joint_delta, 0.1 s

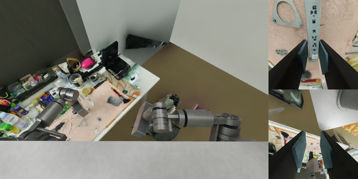R joints 136 -98 1 83 41 -74 18, 305 -10 185, 9 29 -95, -95 31 1, 25. L joints -109 -97 102 -59 -1 72 -148, 449 346 48, 9 -8 -99, 72 70 1, 19. Torso joints 12. Base. Camera 72 1 875, 56 0 -83, 0 -100 1

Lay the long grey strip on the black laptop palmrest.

R500500500500500500500501 L503494492478505519505496 B500500500
